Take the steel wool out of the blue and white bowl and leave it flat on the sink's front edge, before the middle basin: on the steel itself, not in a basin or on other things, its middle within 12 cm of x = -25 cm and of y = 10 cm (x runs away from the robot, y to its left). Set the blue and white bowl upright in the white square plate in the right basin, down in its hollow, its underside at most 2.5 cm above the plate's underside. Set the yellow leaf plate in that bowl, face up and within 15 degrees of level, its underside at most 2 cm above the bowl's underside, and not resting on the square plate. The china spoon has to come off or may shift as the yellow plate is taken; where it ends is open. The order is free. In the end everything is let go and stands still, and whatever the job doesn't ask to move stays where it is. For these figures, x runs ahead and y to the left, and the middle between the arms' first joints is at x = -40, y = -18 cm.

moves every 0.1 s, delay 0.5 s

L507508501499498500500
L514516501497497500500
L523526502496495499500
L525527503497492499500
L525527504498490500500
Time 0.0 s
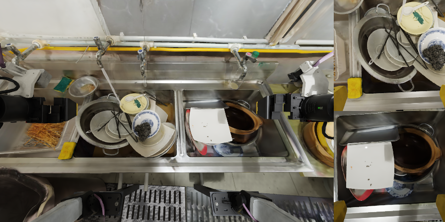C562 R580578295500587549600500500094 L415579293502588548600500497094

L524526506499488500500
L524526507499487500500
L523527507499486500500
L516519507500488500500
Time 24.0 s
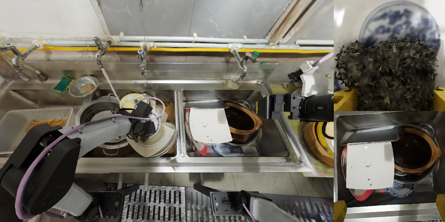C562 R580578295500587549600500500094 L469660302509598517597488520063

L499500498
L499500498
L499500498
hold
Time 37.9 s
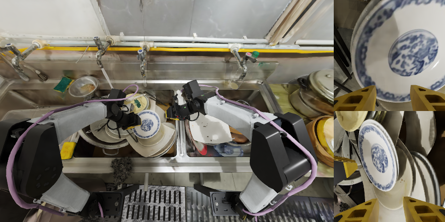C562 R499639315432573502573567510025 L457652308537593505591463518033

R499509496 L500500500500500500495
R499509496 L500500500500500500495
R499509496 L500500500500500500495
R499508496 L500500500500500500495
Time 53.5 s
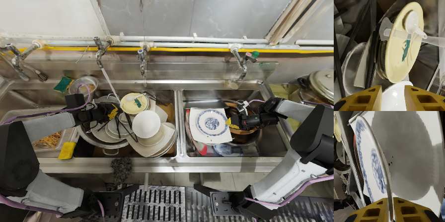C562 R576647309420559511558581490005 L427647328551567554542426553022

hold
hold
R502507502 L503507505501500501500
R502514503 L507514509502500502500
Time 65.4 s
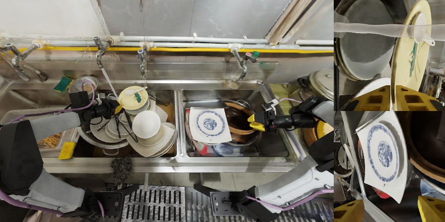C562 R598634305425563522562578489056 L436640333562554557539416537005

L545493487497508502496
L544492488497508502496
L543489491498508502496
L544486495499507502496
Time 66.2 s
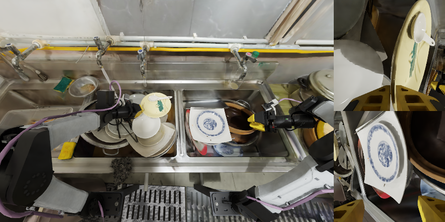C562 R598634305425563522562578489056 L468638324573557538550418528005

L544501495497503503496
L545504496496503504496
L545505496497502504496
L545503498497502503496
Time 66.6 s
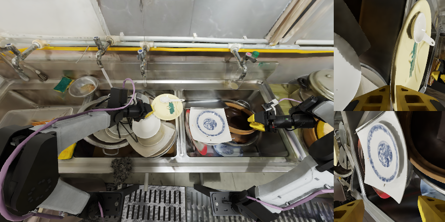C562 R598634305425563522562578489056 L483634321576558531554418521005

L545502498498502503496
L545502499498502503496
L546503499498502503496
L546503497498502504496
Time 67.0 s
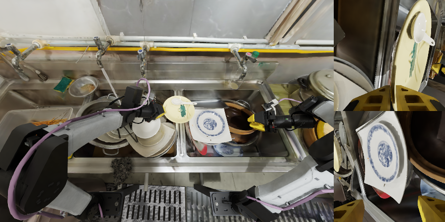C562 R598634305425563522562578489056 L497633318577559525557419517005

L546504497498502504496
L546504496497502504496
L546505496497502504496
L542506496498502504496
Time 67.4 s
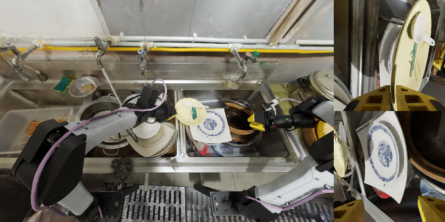C562 R598634305425563522562578489056 L512633316577560520559420514005

L529506498498500504496
L522512499498499503496
L518516500498498503496
L518518502499498503496
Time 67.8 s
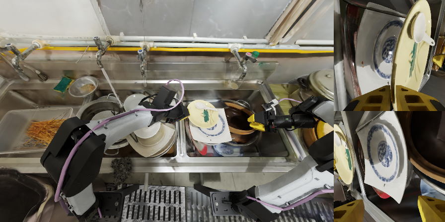C562 R598634305425563522562578489056 L527633314577562515561421510005

L517516503499498502496
L515512502
L514508502
L512507504
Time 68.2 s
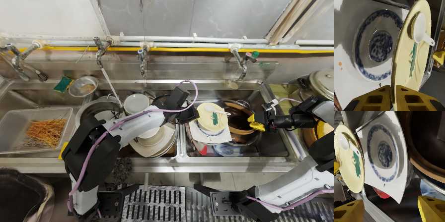C562 R598634305425563522562578489056 L537634312577563511562422509005

L512506505
L512506506503498499496
L512506506503498499496
L511504505503498499496
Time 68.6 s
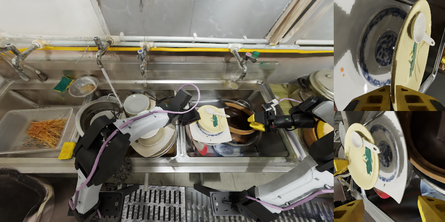C562 R598634305425563522562578489056 L539640312575565509564424511005

L510503505
L510501504
L509500504
L509501504
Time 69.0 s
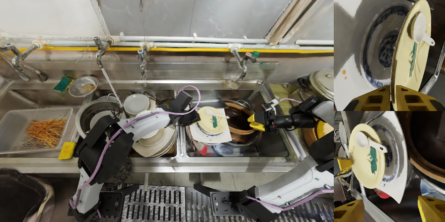C562 R598634305425563522562578489056 L540643312575566509565425511005

L508501504
L508500503
L505498503
L503497503
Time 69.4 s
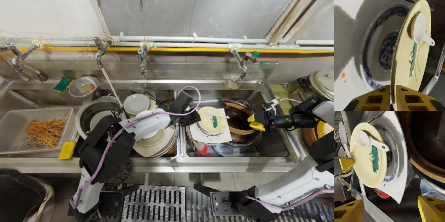C562 R598634305425563522562578489056 L540644312575565510565424511005

L501497503
L500498502
hold
hold
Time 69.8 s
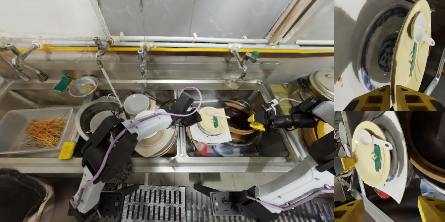C562 R598634305425563522562578489056 L542645312575565511565424511005

hold
L498506495
L497511491500501501496
L496515489
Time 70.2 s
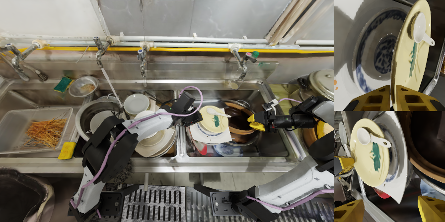C562 R598634305425563522562578489056 L543644313575565512564424510005

L495515488
L495514489
L496512492
L496512493501500500496
L496514494
L497515494
L498514494
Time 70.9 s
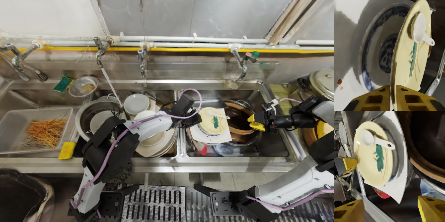C562 R598634305425563522562578489056 L542646311575565512564424510005

L497513495
L496512494
L495512494
L495511494
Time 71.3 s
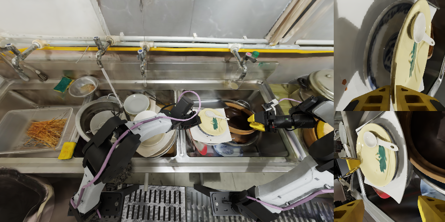C562 R598634305425563522562578489056 L542648311575564513564424509005

L495511494
L495511494498500502496
L496510494498500502496
L497506496
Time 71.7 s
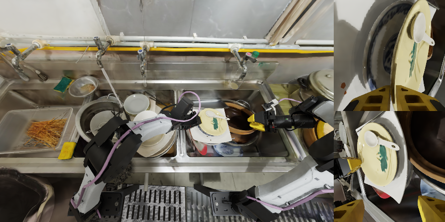C562 R598634305425563522562578489056 L542649311576563514563423508005

L498506496
L498505496
L498505496
L498505496
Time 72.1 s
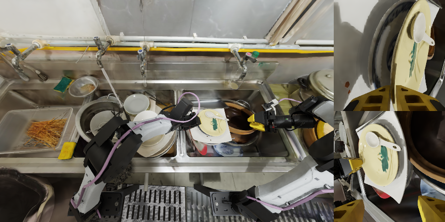C562 R598634305425563522562578489056 L542650310576564513563423509005

L498505497
L498505497
L498504497
L498504497
L498504497
L498504497
L498504498
L498504498
L498504498
L498504498
L498503498499500502514
L498502498499500502509
L498501499499500501506
L501495504
L495492507503500498500
L488491506503500497500
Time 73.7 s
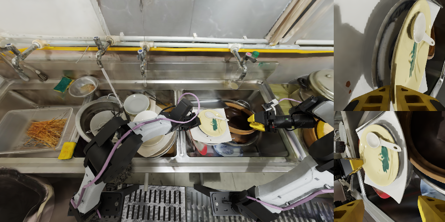C562 R598634305425563522562578489057 L542651310576564513563423509006

L482488505503499497506
L477485502503499498506
L471474502503497500517
L469463502503495501513
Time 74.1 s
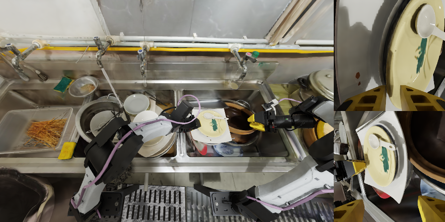C562 R598634305425563522562578489057 L541653307573567510566426511014

L463456503503493503522
L460451504504491503515
L461447505505491503522
L465443505507491501514
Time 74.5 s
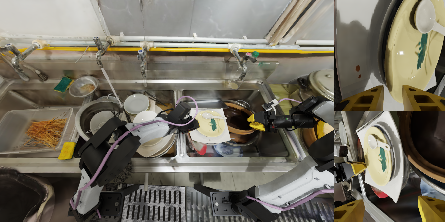C562 R598634305425563522562578489057 L538652305575566511565424509021

L472448506507493500515
L476457506506493500507
L483472508505495500500
L489482509504496499500
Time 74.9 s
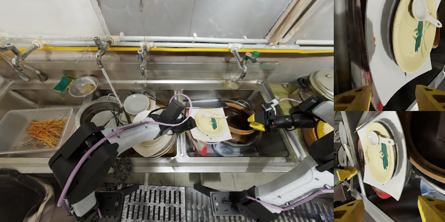C562 R598634305425563522562578489057 L528643302571569513568428513048

L493486510504497499500
L494485511505497498500
L496483512505497497500
L497482513506497496500
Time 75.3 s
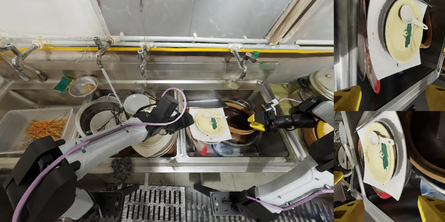C562 R598634305425563522562578489057 L521631301569570518568428514065

L498482511505498496500
L500484508505499497500
L502489506504500497500
L503495503503500498500
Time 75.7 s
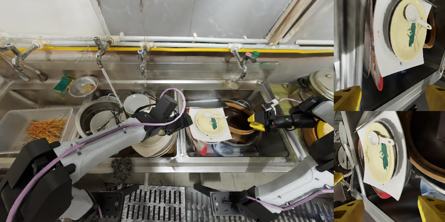C562 R598634305425563522562578489057 L519631300567572518570430516065

L502498502
hold
hold
hold
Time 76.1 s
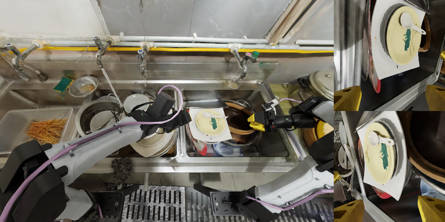C562 R598634305425563522562578489057 L517627302568570522568429515065

hold
hold
hold
hold
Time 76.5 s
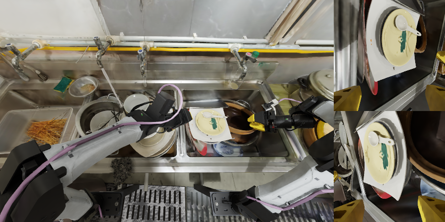C562 R598634305425563522562578489057 L518626303569568524567427513065

hold
hold
hold
hold
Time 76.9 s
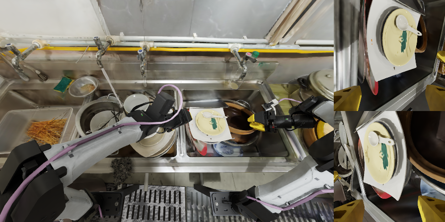C562 R598634305425563522562578489057 L518626303569568524567427513065

hold
hold
hold
hold
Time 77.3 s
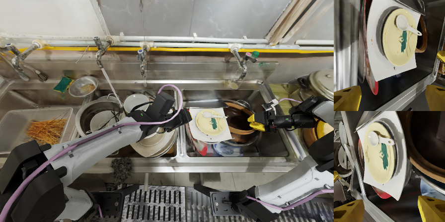C562 R598634305425563522562578489057 L518626303569568524567427513065

hold
hold
hold
hold
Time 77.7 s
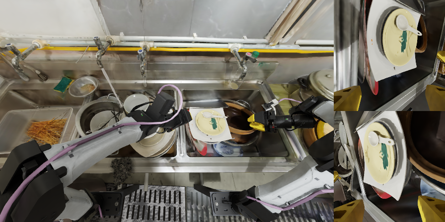C562 R598634305425563522562578489057 L518626303569568524567427513065

done
